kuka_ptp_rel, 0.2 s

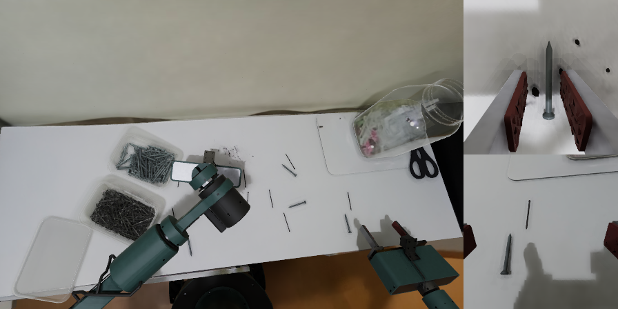R joints 70 -84 70 132 -18 -60 -156, 329 -405 74, 80 4 -60, 0 -100 -6, 86. L joints -128 -123 135 -51 1 88 -42, 526 21 20, 23 -5 -97, -20 -98 1, 20. Camera 382 38 697, 27 -12 -96, -11 -99 10

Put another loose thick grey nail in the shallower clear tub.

L: PTP_REL {A1 0.00, A2 -0.01, A3 -0.09, A4 0.53, A5 0.04, A6 -0.56, A7 0.07}
L: GRIP(17.2)
